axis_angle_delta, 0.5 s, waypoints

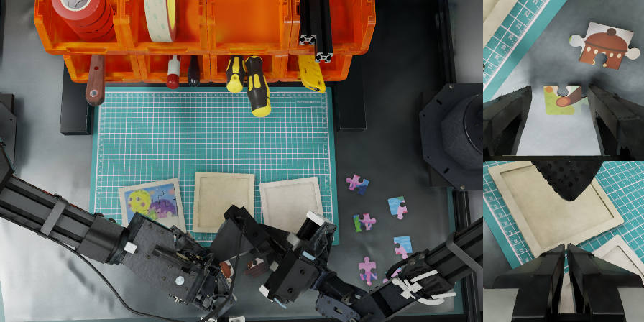R -166 -73 51, 58 61 -53, 80 -53 27, 0. L -228 44 21, 1 2 -100, -78 -63 -2, 41. Camera -186 -10 790, 19 -3 -98, -2 -100 3

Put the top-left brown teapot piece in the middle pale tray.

left position: -0.1 0.0 -1.1; rotation: -0.82 0.51 0.27 0.4; gripper: 4.1
